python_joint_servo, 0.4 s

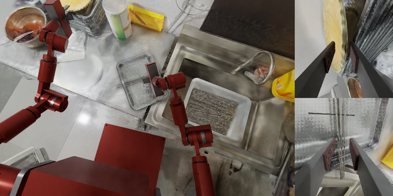R joints 156 -101 -116 -54 22 89 -91, 603 -50 45, 41 26 -88, 74 47 48, 25. L joints -137 -95 95 -67 22 56 66, 824 458 183, 86 21 -47, -45 -12 -88, 26. Torso joints 590. Base. Head 0 40. Camera 289 -110 871, 22 5 -97, 23 -97 0
right.servo_j([2.728, -1.770, -2.021, -0.951, 0.386, 1.560, -1.585])
right.gripper.move(0.025)
left.servo_j([-2.388, -1.664, 1.664, -1.175, 0.393, 0.981, 1.155])
left.gripper.move(0.026)
torso.move(0.590)
base.move(0.000, 0.000, 0.000)
head.move(-0.001, 0.700)

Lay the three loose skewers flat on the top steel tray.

right.servo_j([2.751, -1.755, -1.996, -1.077, 0.397, 1.700, -1.560])
right.gripper.move(0.026)
left.servo_j([-2.342, -1.664, 1.722, -1.437, 0.334, 1.278, 1.198])
head.move(0.000, 0.698)
